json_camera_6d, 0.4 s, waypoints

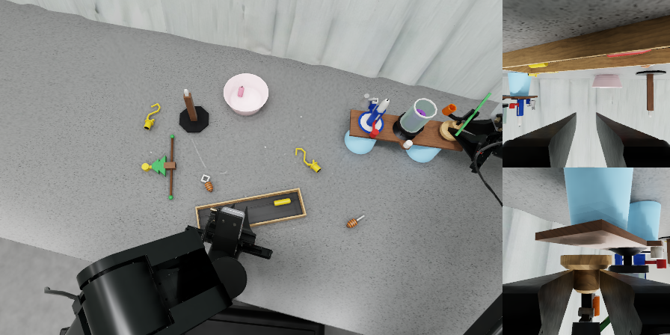R 454 -88 711, -66 -46 59, -70 66 -27, 25. L -25 90 667, 26 -71 65, -96 -26 10, 24. Camera 743, 2 -36 -93
{"right": {"position": [0.454, -0.088, 0.711], "rotation": [0.267, 0.596, 0.758, -0.699, 0.661, -0.274], "gripper": 0.025}, "left": {"position": [-0.025, 0.090, 0.667], "rotation": [-0.103, 0.652, 0.751, -0.961, -0.261, 0.095], "gripper": 0.024}}

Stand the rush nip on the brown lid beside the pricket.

{"right": {"position": [0.454, -0.082, 0.723], "rotation": [0.275, 0.592, 0.757, -0.696, 0.666, -0.268], "gripper": 0.005}, "left": {"position": [-0.025, 0.090, 0.668], "rotation": [-0.104, 0.653, 0.750, -0.961, -0.262, 0.094], "gripper": 0.023}}
